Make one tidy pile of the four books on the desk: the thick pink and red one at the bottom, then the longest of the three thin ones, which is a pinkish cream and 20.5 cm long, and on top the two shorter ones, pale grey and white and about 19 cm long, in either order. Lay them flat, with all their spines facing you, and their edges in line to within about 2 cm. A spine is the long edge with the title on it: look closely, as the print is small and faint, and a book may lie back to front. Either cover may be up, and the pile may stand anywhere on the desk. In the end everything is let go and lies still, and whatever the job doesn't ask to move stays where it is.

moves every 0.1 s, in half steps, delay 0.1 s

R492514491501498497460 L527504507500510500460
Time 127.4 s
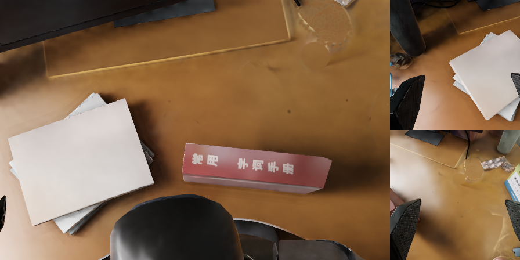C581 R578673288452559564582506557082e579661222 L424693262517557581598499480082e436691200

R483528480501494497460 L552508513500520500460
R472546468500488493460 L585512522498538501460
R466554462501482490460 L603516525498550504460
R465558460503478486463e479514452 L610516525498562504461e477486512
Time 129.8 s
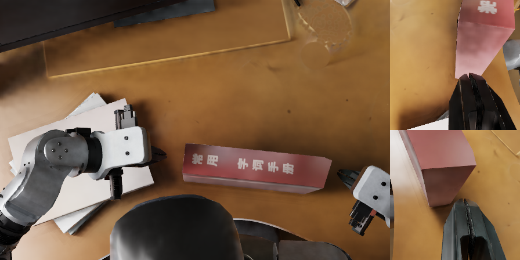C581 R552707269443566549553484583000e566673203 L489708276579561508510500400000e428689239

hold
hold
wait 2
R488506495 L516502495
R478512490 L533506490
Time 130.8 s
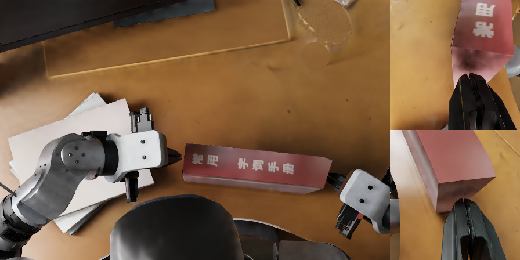C581 R547708268444566549554484583000e565673201 L494707275578561510511502401000e431692242

R454476501508480514500 L536478467498520485500
R445466502512476516500 L544468465500524481500
R450454509509478515500 L543456474501522483500
R451442515508478514500 L541444483502522485500
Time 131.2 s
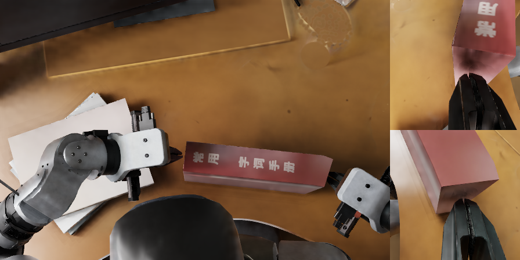C581 R548708269445567549555485582000e566672203 L495707276578562511512502401000e432691245

R452442540510472513500 L543446505503520486500
R454450560509470511500e559490576 L546456522499516487500
R460460577509466511500e564494599 L552468532497512488500
R462464581507466512500 L555474535500512488500
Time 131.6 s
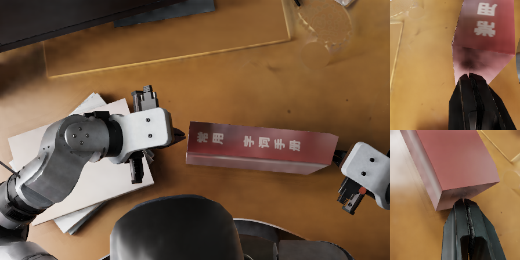C581 R550704280446569547552484584000e574671213 L496701285577562514516503401000e434689252

R462466585508468514500 L558476535501510490500
R462464585508468514500 L561476536501510490500
R462464585508468514500 L564472537502510487500
R460462586509466515500 L566472537502512487500
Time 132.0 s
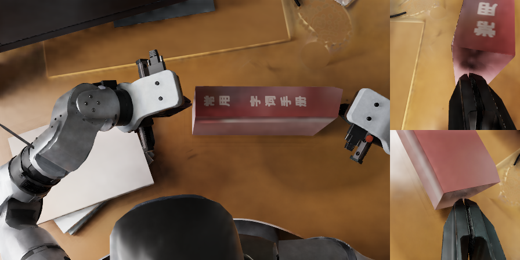C581 R552704297445571544548484586000e580669231 L499701297574564521525502403000e440686259

R458462578509466515500 L568470536505514488500
R459466571510468517500 L572468534506518487500
R453478551508470518500 L573476522505522485500
R451490536507472516500 L576484511507526484500
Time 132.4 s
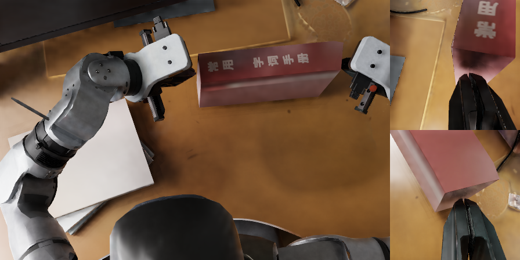C581 R553704312442569543546484588000e579669246 L500703309570566526533501406000e444684264

R455498510507474512500 L568490492507528484500
R459500497506476510500 L557490482508526486500
R473496490505482504500 L534496480506518490500
R490508492500490500500 L519508482500512496500
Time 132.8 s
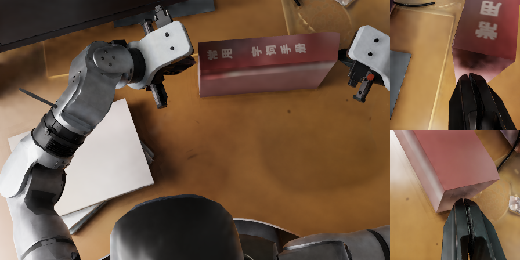C581 R553708314441570541543485589000e578671250 L500707312570566526534501406000e446685265

R490506492498490501500 L521506481498512497500
R488500495499492503500 L522504482498510497500
R487492501504494502500 L523500484498510497500
R487486505507494503500 L523498484498508497500
